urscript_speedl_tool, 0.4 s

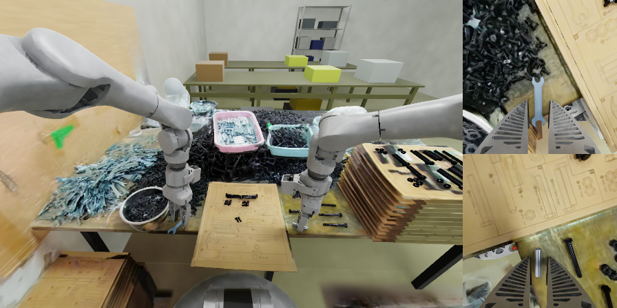R 255 596 432, 0 100 0, 37 0 93, 31. L -192 598 447, -9 99 -13, 84 1 -54, 39. Base. Camera 614, 0 55 83, 100 0 0

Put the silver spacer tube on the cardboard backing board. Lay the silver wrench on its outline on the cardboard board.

speedl(in_tool([0.000, 0.001, 0.001, 0.00, 0.00, 0.00]), a=5) # right
rq_move(255) # right
speedl(in_tool([0.000, 0.000, -0.005, -0.01, 0.00, 0.00]), a=5) # left
rq_move(255) # left
set_base([0.000, 0.000, -0.009])
